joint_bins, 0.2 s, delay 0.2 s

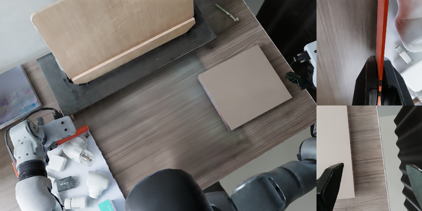R joints -9 -67 -26 39 18 41 59, 199 -477 85, 53 -5 -85, -11 -99 -1, 75. L joints -82 47 -84 50 -14 8 -71, 336 205 22, -6 -8 -99, -100 0 6, 2. Camera 90 13 975, 22 -11 -97, -46 -89 0

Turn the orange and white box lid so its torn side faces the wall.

128 128 128 128 128 128 128 235 128 131 127 121 128 133 128 0
